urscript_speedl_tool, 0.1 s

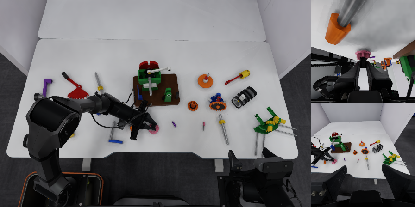R 287 618 97, -7 55 83, 100 3 7, 100. L 1 806 237, 75 63 -19, 26 -3 96, 17. Camera 849, 1 92 39, 100 -2 0

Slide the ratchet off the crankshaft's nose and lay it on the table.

speedl(in_tool([0.000, 0.000, 0.000, 0.00, 0.00, 0.00]), a=5) # right
rq_move(0) # right
speedl(in_tool([0.014, 0.000, 0.012, 0.01, 0.01, 0.06]), a=5) # left
rq_move(255) # left
